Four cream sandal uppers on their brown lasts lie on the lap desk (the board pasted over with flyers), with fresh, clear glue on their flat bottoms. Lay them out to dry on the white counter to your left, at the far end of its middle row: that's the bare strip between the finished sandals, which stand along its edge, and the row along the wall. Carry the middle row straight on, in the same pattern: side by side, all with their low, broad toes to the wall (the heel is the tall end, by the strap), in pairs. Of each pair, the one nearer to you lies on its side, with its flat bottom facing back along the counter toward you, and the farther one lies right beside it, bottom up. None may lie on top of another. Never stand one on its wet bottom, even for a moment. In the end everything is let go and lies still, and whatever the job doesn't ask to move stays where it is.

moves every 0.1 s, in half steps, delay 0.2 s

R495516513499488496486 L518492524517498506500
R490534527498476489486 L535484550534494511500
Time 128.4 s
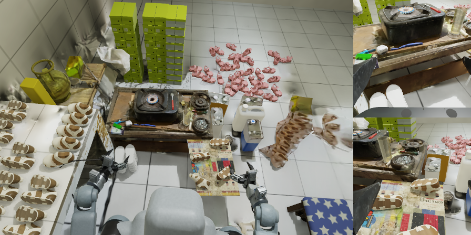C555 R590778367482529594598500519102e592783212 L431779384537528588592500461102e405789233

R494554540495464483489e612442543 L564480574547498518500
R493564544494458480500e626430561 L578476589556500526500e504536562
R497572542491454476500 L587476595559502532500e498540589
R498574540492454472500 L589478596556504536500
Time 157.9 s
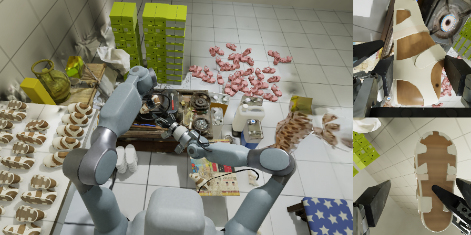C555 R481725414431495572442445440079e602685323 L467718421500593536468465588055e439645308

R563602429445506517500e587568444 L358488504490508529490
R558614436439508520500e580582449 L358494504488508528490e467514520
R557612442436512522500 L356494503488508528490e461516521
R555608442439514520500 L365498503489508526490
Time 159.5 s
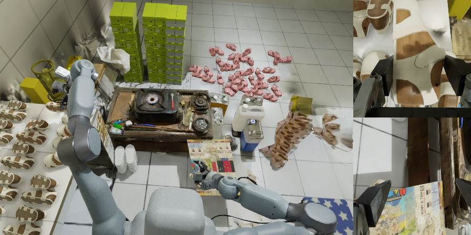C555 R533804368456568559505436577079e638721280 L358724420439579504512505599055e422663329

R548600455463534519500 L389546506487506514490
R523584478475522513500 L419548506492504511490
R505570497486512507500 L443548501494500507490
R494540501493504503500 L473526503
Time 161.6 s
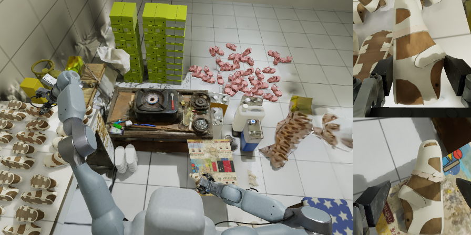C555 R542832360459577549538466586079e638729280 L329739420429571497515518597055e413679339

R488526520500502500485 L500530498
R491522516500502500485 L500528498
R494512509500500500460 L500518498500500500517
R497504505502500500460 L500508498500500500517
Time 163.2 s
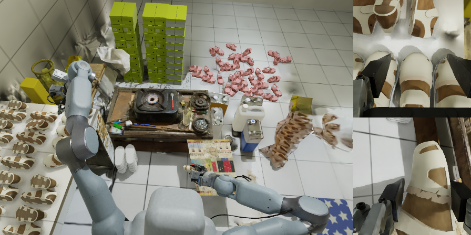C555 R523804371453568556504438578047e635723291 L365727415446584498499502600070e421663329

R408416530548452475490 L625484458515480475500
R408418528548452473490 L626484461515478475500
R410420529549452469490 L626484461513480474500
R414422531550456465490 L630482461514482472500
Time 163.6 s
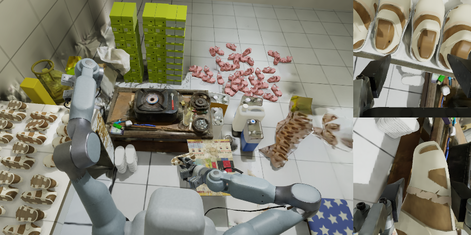C555 R508790376445559559472420553047e630719303 L388724409461592501485492599070e426654319

R414420533552460464490e438444573 L630480463513480474500
R414418533552460464490e433444566 L630478463513480474500
R412418531553462462490 L630478461511482476500e500478441
R413416535555464460490 L627474459511482476500e502478439
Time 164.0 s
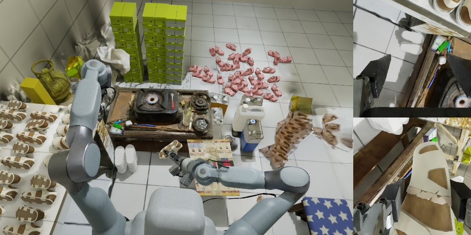C555 R490775382440552561440420510047e619707318 L414720402479597507468486594070e429647307

R414418533555464460490 L631472459511482476500
R417420536556466458490e416426530 L625470458511480478500
R426428532550472463490e424438521 L618480461510482480500
R431434527545476468490 L611490466508484481500e540482445
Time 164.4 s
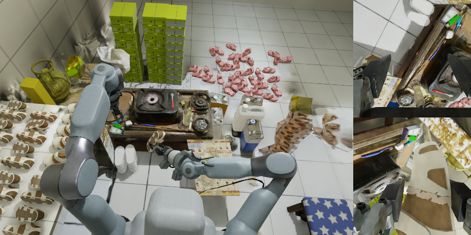C555 R472759387438546564424446464047e602691327 L439714395495599513451486586070e431642295

R447448522536482475490 L582516476505490487500e550486463
R459458520527486479490 L547534489503492495500
R481476514515492489490 L518530491
R492488509507498497490e498500502 L507512493e511498496
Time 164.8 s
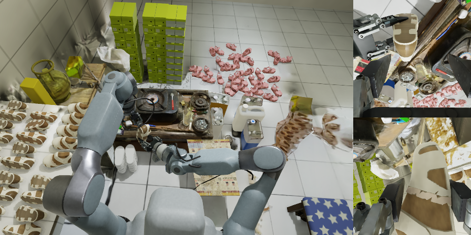C555 R460748391436540566423476440047e589681330 L459713390505598520441487580070e437639286

Re504508503 L504500499
hold
R500496502
R500496502
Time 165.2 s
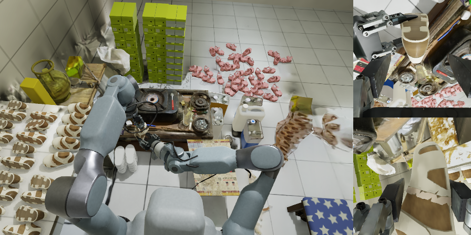C555 R458747393436539566424481438047e587679330 L460716389505598519440488579070e438639286

R500496502
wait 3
L497536504506500493500
L495570505509498484500
L495582497503498484500
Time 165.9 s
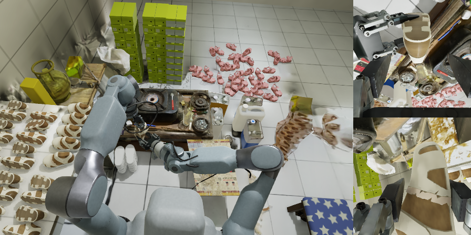C555 R458746393436539566424482438047e587679330 L461717390506598521440487579070e437639286

L500572498500500492500e495502505
L504552503500500498486e517498508
L498544502500498502487
L500524500498500500460
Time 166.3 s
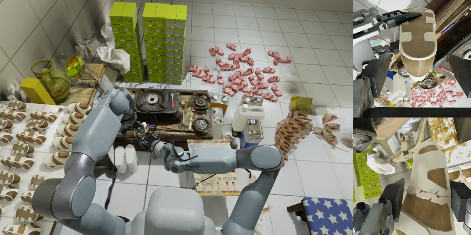C555 R458746393436539566424482438047e587679330 L461729392515596525438489578069e431640285

L500512498498500500460
Re505508503 L498504500500500500460
Re505508503 L498502500500500500460
R500500498498500500526 L498502500500500500460
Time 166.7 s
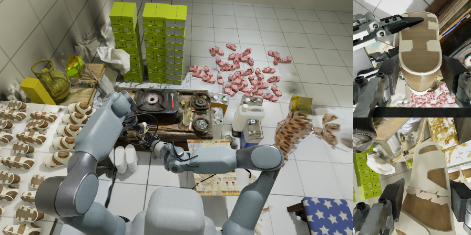C555 R458746393436539566424482438047e587679330 L461733392515596525438490578046e432640286

R500500498500500500526 L498502500500500500460
R519488479500500500524
R539480461498500500509
R550472445 L469484510502504509490
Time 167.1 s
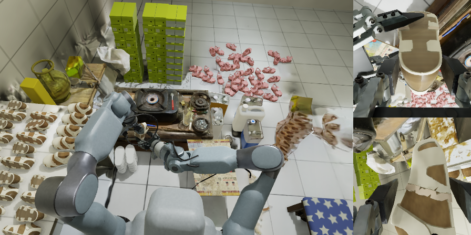C555 R458745392436539566424481438066e589680329 L461734392515596524438490578046e432640286

R551472439 L438468522507508518490
R544476444e558504457 L413446537510512522490
R536480452e550510463 L402436539511514527490
R518492471 L393430543512514529490
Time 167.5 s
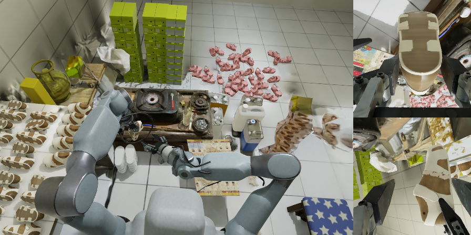C555 R468739383436539566424481438070e599678321 L452730394507596526443483581046e431640286

R505500487 L394432541510516531490e472506507
R501504496 L391432543510518533490e463510513
R500504498 L399436543508522532490
R500504498 L397446542501522533490
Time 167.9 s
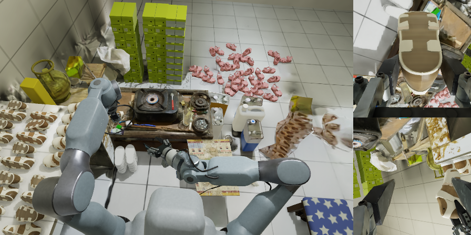C555 R471737379436539566424481438070e604679317 L430718401489594532459466585046e430641287

R500504498 L387454544499520535490e472514537
R500504498 L382474549496518532490e459522549
L389490553493518525490
L387508552489516524490
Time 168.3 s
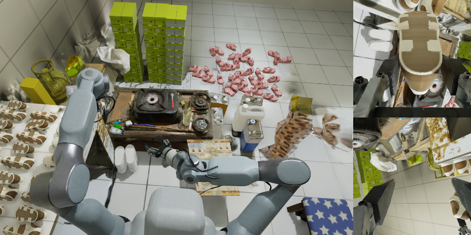C555 R471737379436539566424481438070e604679317 L407709410471589536484459590046e425643293

L381516551487512524490
L380522549483510523490e473544582
L378522548483508525490e472552586
L382524549482508527490
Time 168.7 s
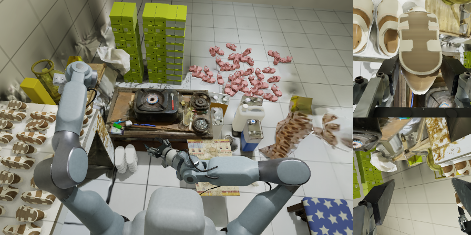C555 R472738379436539566424481438070e604679317 L383711419459586532502466594046e421649306

L384526546480506529490
L379530541478504530490
L376532538477504532490
L391540533480504529490e486582577
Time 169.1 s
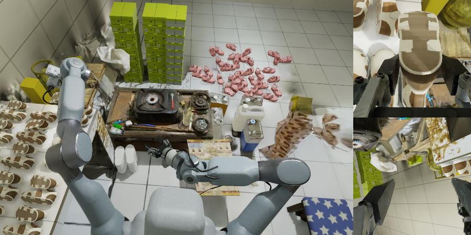C555 R472738379436540566424481438070e604679317 L356718429443579521515485598046e418662325

L404546529485502523490e483580564
L438550522491502513490
L458546514496500507490
L478522506
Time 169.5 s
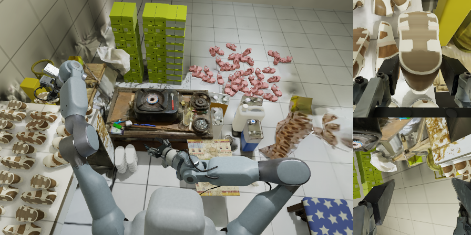C555 R472738379436540566424481438070e604679317 L338726434432572514518499598046e416675338

L489506502
L498494502
L500496502
hold
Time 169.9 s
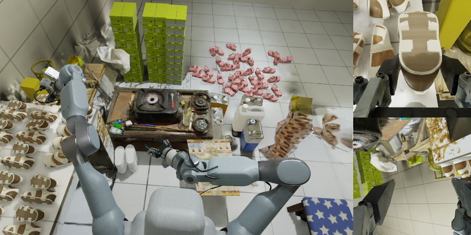C555 R472738379436540566424481438070e604679317 L334731435430570513518500598046e415679341

L500496500
L500496500
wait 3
L501520496
L500544490
L503556486
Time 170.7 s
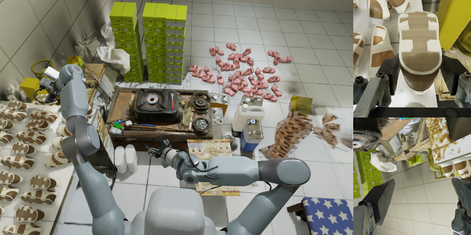C555 R472738379436540566424481438070e604679317 L334731435430570513518500598046e415679340

L500550488
L501534496
L498526498
L496518497500500498517
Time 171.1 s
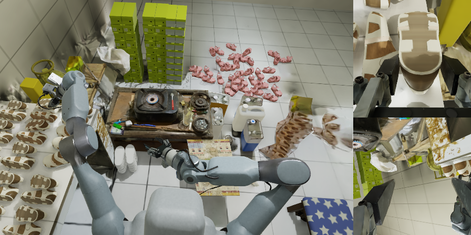C555 R472738379436540566424481438070e604679317 L335740434430570513518500598046e414677339

L497514495498500498517
L499506496498500500515
L500504498500500500506
L513482497
